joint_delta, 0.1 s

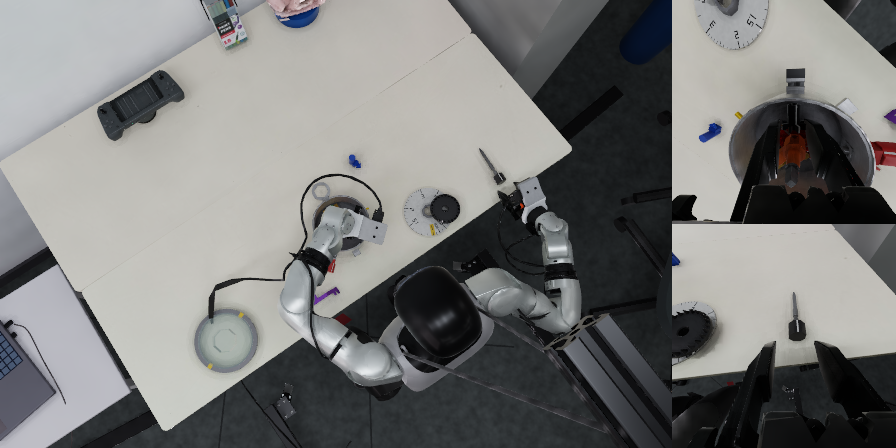R joints 38 -34 -43 -15 40 26 30, 152 -375 43, 82 -7 -57, -11 -99 -3, 39. L joints -94 36 -85 9 -15 7 -66, 276 -12 77, -9 -25 -96, -64 76 -14, 25. Camera 76 163 1440, 17 -10 -98, -56 -83 -1

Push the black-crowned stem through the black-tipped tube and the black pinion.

R510497492504496498500501 L503501496495503506503489
